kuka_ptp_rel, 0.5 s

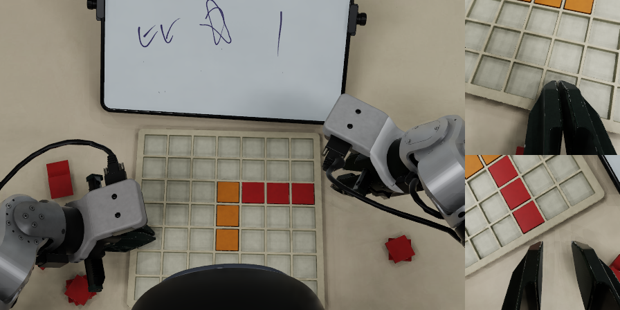R joints -49 -58 37 4 26 54 54, 316 -149 36, 21 47 -86, 85 -52 -8, 25. L joints -29 45 -29 -5 -11 28 -58, 260 79 14, 13 -70 -70, -98 -18 -1, 2. Camera -4 7 864, 39 -3 -92, -4 -100 2

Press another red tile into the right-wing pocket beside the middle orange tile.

R: PTP_REL {A1 16.04, A2 2.24, A3 -20.02, A4 -8.45, A5 8.90, A6 7.54, A7 -20.98}
R: GRIP(41.1)
